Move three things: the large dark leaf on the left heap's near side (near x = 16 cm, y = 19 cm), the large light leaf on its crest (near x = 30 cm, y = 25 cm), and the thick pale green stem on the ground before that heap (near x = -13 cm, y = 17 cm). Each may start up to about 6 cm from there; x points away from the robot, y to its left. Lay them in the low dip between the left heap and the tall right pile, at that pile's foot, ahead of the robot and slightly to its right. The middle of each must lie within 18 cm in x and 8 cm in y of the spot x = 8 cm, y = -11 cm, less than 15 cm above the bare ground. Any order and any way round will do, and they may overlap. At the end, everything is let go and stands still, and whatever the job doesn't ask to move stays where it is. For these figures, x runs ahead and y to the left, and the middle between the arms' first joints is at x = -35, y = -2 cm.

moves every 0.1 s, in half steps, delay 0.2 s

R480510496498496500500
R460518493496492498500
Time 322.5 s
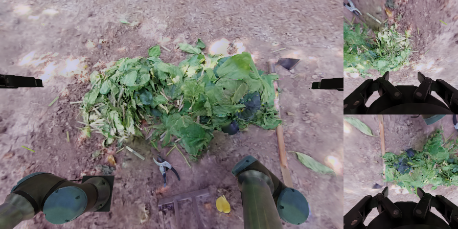C570 R624597312497588547400496501088 L389594312500587549400499500088

R425536486494486496500
R405546481494484496500
R376560475492478493500
R364566474490476493500
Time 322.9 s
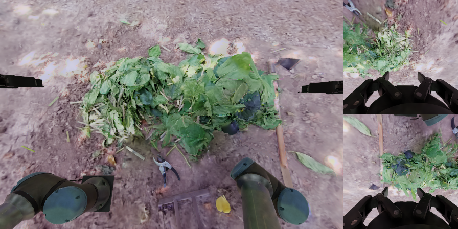C570 R613602310496590544400498494088 L389594312500587549400499500088

R354570473488474493500
R356570473488474493500
R356572471488474493500
R354572471488474493500
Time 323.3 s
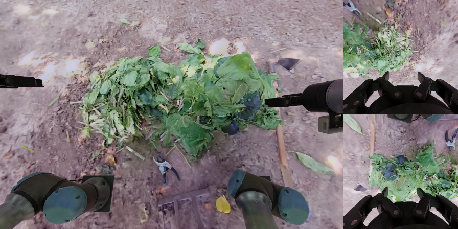C570 R588614305493592537402501479088 L389594312500587549400499500088

R354572471488474493500
R354572473488474493500
R356572473489474491500
R356572473488474493500
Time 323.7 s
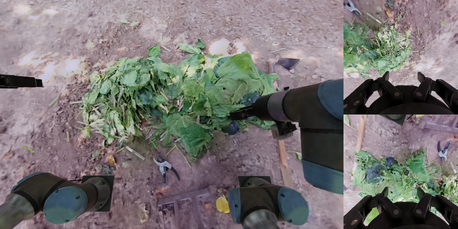C570 R561627300492595530407504462088 L389594312500587549400499500088

R356570473488474493500
R354568473490474493500
R351568475490474493500
R351566475490476493500
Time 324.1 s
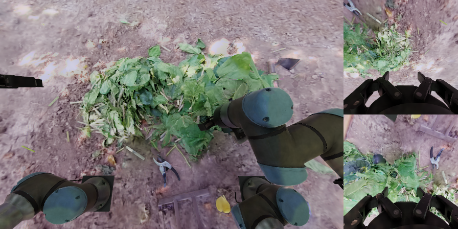C570 R532641294492598520416505446088 L389594312500587549400499500088

R351564477490476493500
R351564477490478493500
R351564477490476493500
R351564477490478493500
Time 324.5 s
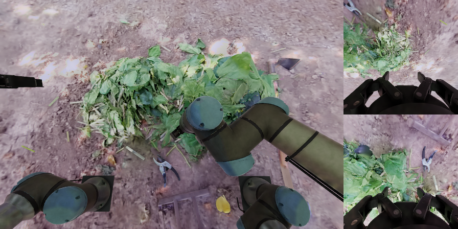C570 R509652290494599514425505435088 L389594312500587549400499500088

R349564477490476493500
R349564477490478493500
R353564477488476493500
R355562477490478493500
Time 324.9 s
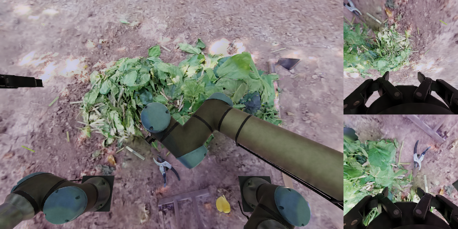C570 R482663286496600507435503424088 L389594312500587549400499500088

R375556481490480495500
R393548482492484495500
R429532487494488498500
R447522490496492498500
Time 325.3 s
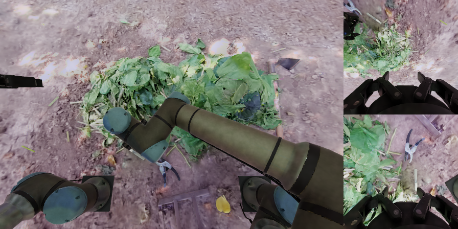C570 R459673282499600501445500417088 L389594312500587549400499500088

R476510496
R488506499
hold
hold
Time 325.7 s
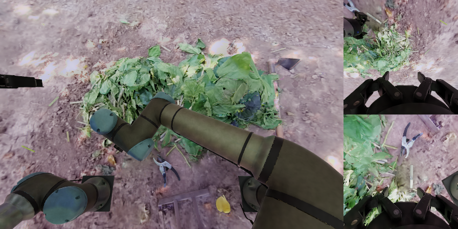C570 R452676281500600500448500415088 L389594312500587549400499500088

R497516488500500500460
R496530476500500500460
R491552457500500500460
R490562449500500500464
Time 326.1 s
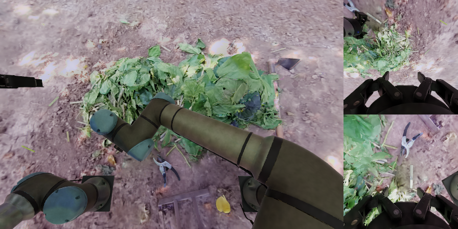C570 R452678279500600500448500415073 L389594312500587549400499500088

R488568445500498500479
R490564447500500500490
R493552459
R494540467
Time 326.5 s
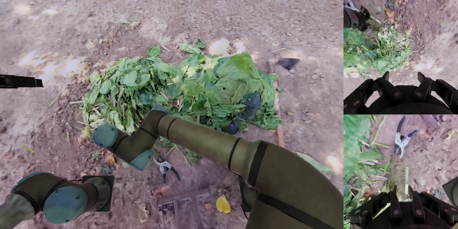C570 R449690269500600500448500414037 L389594312500587549400499500088

R497520484
R499510492
hold
hold
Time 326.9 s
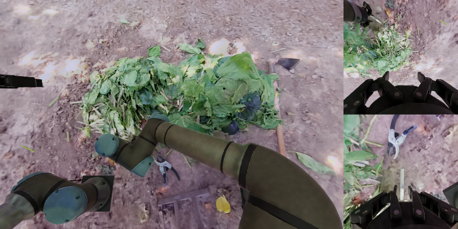C570 R449694266500600500448500414037 L389594312500587549400499500088

R500524500
R500546500
R500556500
R502548500
R502534500
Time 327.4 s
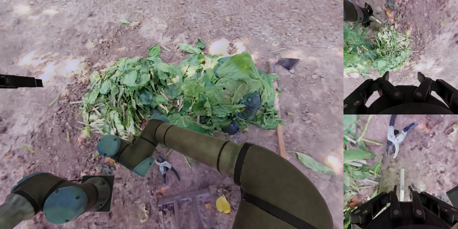C570 R449700266500600500448500415037 L389594312500587549400499500088

R502526500
R500520500
R500518500
R500512500
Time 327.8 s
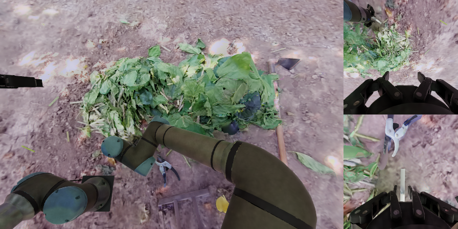C570 R449705266500600500448500415037 L389594312500587549400499500088

R500506500
hold
hold
hold
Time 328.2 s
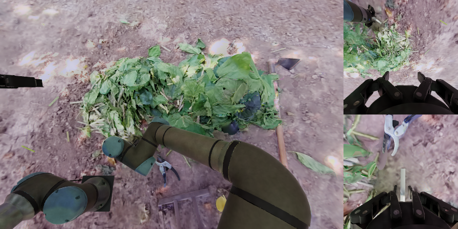C570 R449706266500600500448500415037 L389594312500587549400499500088

hold
R500500500502500498464
R500500500502500498464
R500500500500498500464
R500498502500500500479
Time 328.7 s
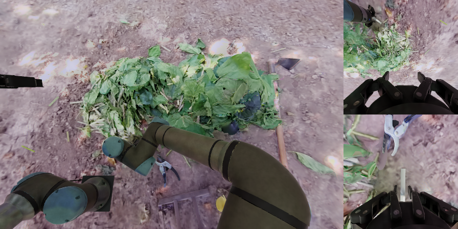C570 R449707266500600501448501415021 L389594312500587549400499500088

R500498502500500500487
R500498502500500500487
R498498500500498500487
hold
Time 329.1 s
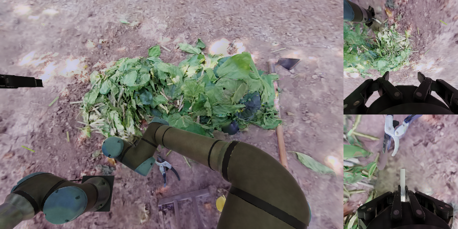C570 R449707266500600500448500415014 L389594312500587549400499500088

hold
hold
hold
R500490500
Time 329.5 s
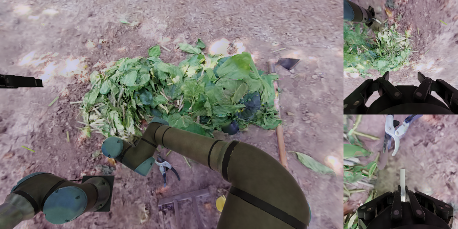C570 R449706266501600500449501414014 L389594312500587549400499500088

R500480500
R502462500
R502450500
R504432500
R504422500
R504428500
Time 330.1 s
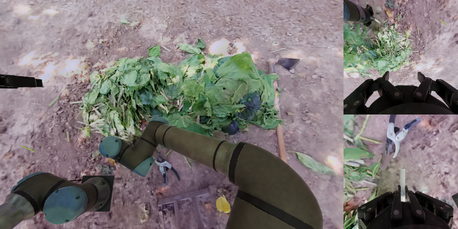C570 R449699266501600500449501414013 L389594312500587549400499500088

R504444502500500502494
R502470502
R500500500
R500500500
